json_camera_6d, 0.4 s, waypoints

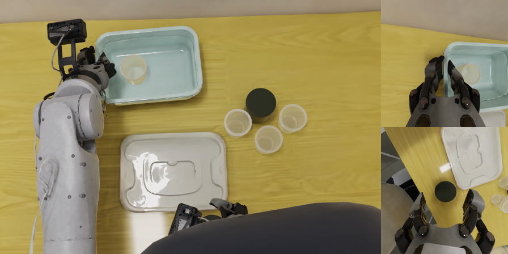R 39 193 885, -43 7 90, 33 -92 23, 94. L -192 -144 999, 3 -53 84, 98 -13 -12, 8. Camera 1008, 0 -24 -97
{"right": {"position": [0.039, 0.193, 0.885], "rotation": [-0.842, -0.393, -0.370, 0.328, -0.917, 0.226], "gripper": 0.094}, "left": {"position": [-0.192, -0.144, 0.999], "rotation": [-0.175, -0.835, -0.522, 0.984, -0.130, -0.122], "gripper": 0.008}}

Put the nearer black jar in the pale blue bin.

{"right": {"position": [0.040, 0.201, 0.925], "rotation": [-0.842, -0.398, -0.363, 0.335, -0.915, 0.226], "gripper": 0.084}, "left": {"position": [-0.192, -0.144, 0.999], "rotation": [-0.175, -0.835, -0.522, 0.984, -0.130, -0.121], "gripper": 0.000}}
